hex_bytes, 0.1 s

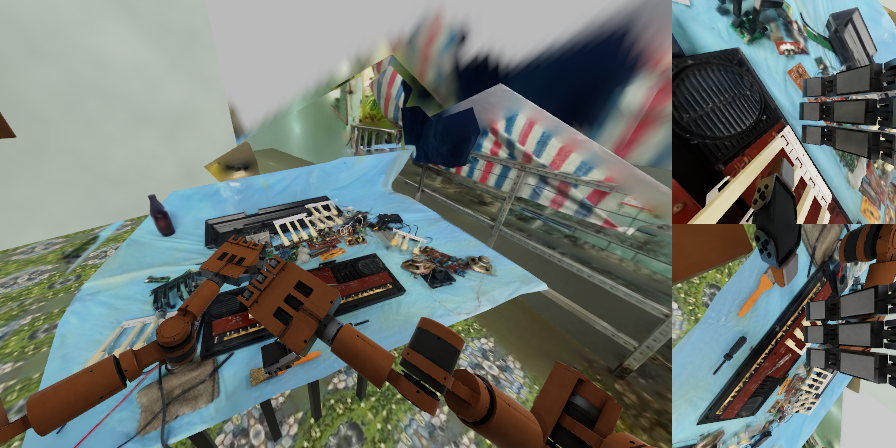R -122 463 324, 11 97 22, 5 21 -98, 47, tips -136 -52 131, -146 -105 130, -125 -134 129, -102 -160 116. L -284 577 578, -6 100 -6, -58 1 82, 44, tips -135 61 127, -139 112 127, -113 136 126, -89 161 115. Base. Camera 609, 0 50 86, 100 1 0

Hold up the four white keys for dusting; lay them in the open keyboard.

8008008008008008009868008008008008008008008008008008008008017F37F47FF80E7F5A50800800800800800800800800800800800800800800800
